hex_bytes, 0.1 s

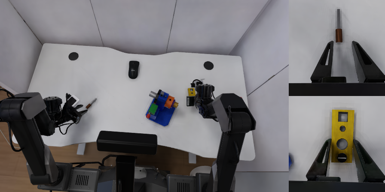R 272 931 369, -2 82 57, 100 -1 4, 36. L -297 903 295, 46 71 53, 76 0 -65, 30. Camera 947, 1 93 38, 100 -1 0

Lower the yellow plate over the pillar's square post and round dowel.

800800800800800800BC5800800800800800800ACF
